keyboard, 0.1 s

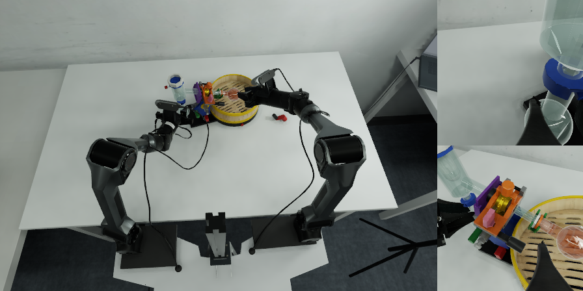R 83 738 604, -71 45 54, 67 21 71, 35. L -166 829 603, 21 38 90, 97 -1 -23, 33. Camera 924, -1 89 46, 100 1 0

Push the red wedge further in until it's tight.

L> a1 r1 s3
